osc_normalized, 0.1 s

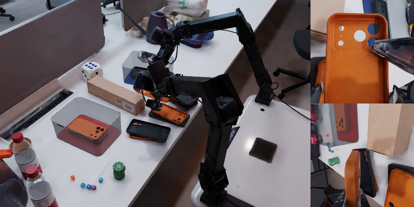R 414 23 160, 11 74 -67, -1 -67 -74, 13. L 360 53 148, 50 -59 -63, 3 -72 70, 87. Camera -120 866 853, 40 -66 -63, -85 -52 0

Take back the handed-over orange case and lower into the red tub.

[0.000, 0.000, 0.000, 0.000, 0.000, 0.000, 1.00, -0.015, -0.004, 0.001, 0.000, 0.000, 0.000, -1.00]
